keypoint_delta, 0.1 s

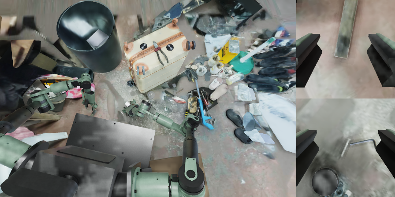R -162 1214 224, -36 87 35, 69 0 72, 59. L -469 1190 192, -18 85 -50, -94 0 35, 49. Camera 1311, 1 97 23, 100 -1 0

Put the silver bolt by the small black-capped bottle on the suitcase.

R500517492496500496500499504 L500500500496500502504500499
